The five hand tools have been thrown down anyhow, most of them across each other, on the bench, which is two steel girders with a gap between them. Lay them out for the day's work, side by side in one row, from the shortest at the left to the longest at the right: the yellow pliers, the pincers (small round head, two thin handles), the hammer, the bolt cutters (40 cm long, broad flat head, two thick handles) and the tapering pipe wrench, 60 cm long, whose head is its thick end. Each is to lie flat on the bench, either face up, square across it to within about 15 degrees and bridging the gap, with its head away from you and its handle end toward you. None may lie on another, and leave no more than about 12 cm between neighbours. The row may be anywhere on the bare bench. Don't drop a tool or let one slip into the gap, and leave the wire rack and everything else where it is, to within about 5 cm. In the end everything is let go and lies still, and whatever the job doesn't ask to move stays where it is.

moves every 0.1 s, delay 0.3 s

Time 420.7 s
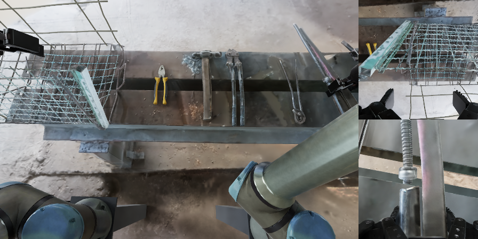C568 R656676352500600500599500517067 L412587327502589546400500503088

R502497501
R502497501
R502497501
R502497501
R501498501
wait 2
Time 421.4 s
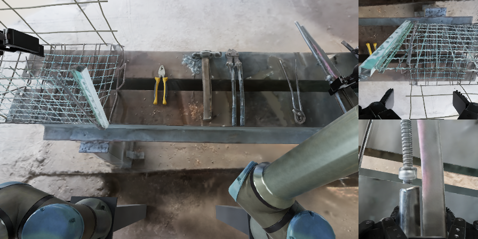C568 R656675353500600500599500517067 L412587327502589546400500503088

hold
R494500503500496500490
R489500505500493500490
R484500507500488500490
R484501506500487500490
R484501506500486500490
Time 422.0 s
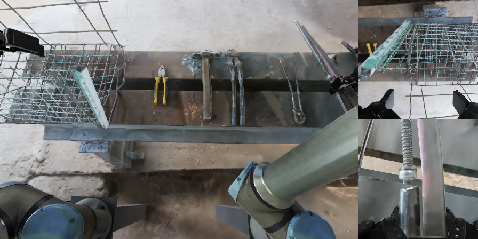C568 R654674354501600500598499522067 L412587327502589546400500503088

R484502506500487500490
R484502506500487500490
R484502507500486500490
R484501506500486500490
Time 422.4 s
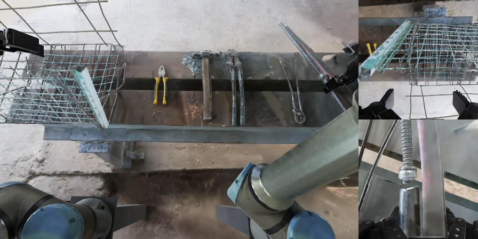C568 R650674356501600500593499536067 L412587327502589546400500503088

R483501506500486500490
R483501506499487500490
R484501507500487500490
R484501506500487500490
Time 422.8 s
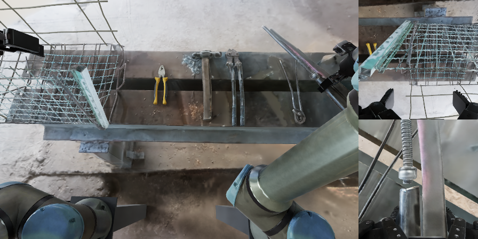C568 R644674358501600501586499552067 L412587327502589546400500503088

R485502506500486501490
R483501506499486501490
R484501507500486500490
R483502507500487500490
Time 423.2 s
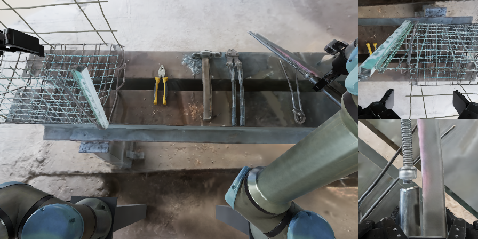C568 R638674361501600501574499567067 L412587327502589546400500503088

R485503506500486500490
R484502506499486500490
R484502506500486500490
R484502507500487500490
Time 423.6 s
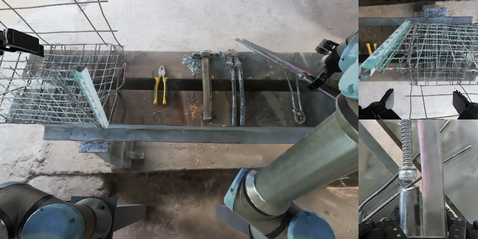C568 R633674363500600501563499577067 L412587327502589546400500503088

R484502506500487501490
R484502506500487500490
R484502506500484500490
R484503506500481500490
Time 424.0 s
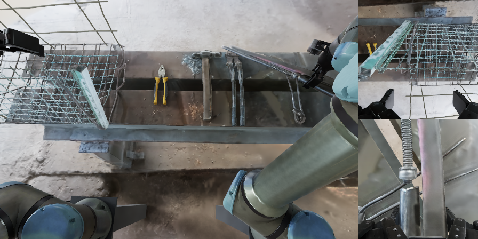C568 R627674366500600501547499588067 L412587327502589546400500503088

R484503506499479501490
R484503506499480501490
R484502507500480500490
R483502506500480500490
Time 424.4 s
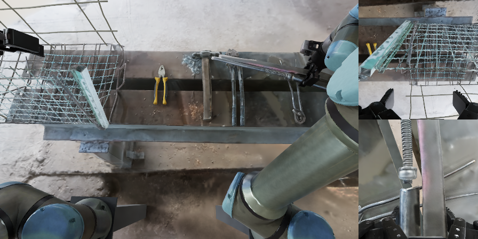C568 R622675368500600501529499596067 L412587327502589546400500503088

R484503507500480500490
R484503506499480501490
R484503506500479500490
R484502506500479500490
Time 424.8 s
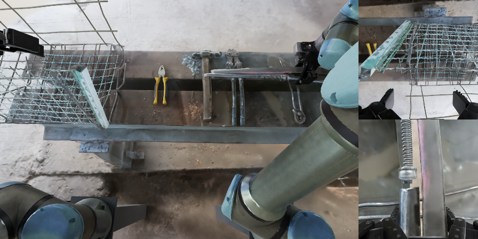C568 R617675370500600502504498600067 L412587327502589546400500503088

R484503506500480500490
R484502506499480501490
R484503506499480501490
R484502506500479500490
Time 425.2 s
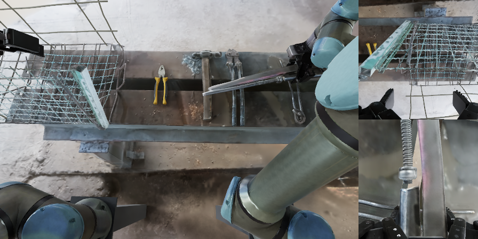C568 R611675373500600502475498597067 L412587327502589546400500503088

R484503506500480500490
R484502507500480500490
R484503506499480501490
R484502506500480501490
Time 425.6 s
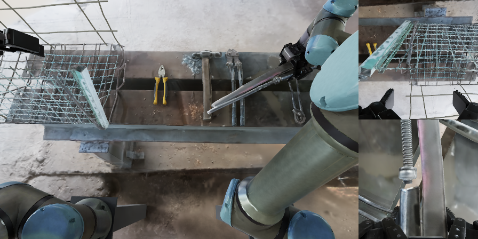C568 R605675375499600502451498587067 L412587327502589546400500503088

R484503506500480501490
R484503506500480500490
R484503507500479500490
R484503506499479500490
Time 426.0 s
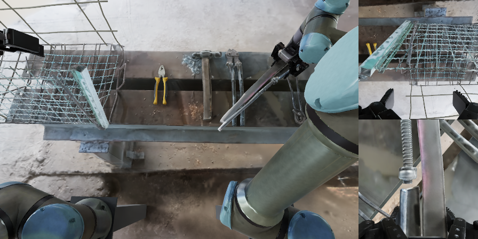C568 R600675378498600501430498572067 L412587327502589546400500503088

R484502506499480500490
R484502506499481500490
R489502504500487500490
R491503503500488501490
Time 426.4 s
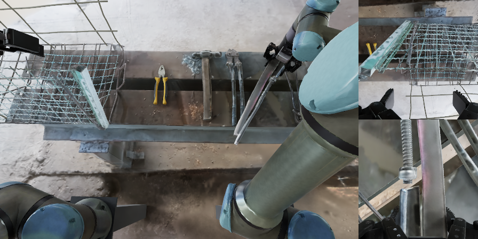C568 R594675380498600501414498552067 L412587327502589546400500503088

R491503503500488501490
R489503503499487501490
R490502504499488500490
R491502503499489500490
